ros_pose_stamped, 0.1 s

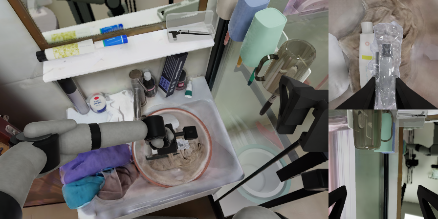R 277 -242 697, 93 2 -37, -3 100 -2, 90. L 385 -46 137, 9 -21 -97, -98 -21 -4, 23. Camera 90 -44 954, 48 3 -88, 4 -100 -1
right_pose: {position: {x: 0.2769, y: -0.2418, z: 0.6974}, orientation: {x: -0.015, y: 0.826, z: 0.001, w: 0.563}}
right_gripper: {position: 0.0896}
left_pose: {position: {x: 0.3851, y: -0.0456, z: 0.1365}, orientation: {x: 0.770, y: -0.628, z: 0.101, w: 0.053}}
left_gripper: {position: 0.0230}

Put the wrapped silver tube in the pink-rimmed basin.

right_gripper: {position: 0.0894}
left_pose: {position: {x: 0.3854, y: -0.0476, z: 0.1197}, orientation: {x: 0.767, y: -0.631, z: 0.101, w: 0.053}}
left_gripper: {position: 0.0000}
